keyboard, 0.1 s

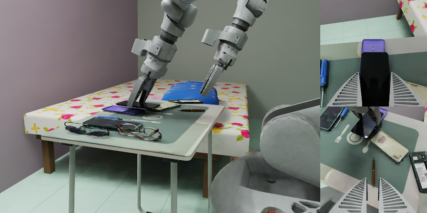R 161 160 1015, -43 90 -1, -3 0 100, 27. L -79 194 990, -42 88 21, 44 -1 90, 70. Camera 235, 0 21 98, 100 -1 0

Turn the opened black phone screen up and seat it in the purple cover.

R> d1 x1 L> x11
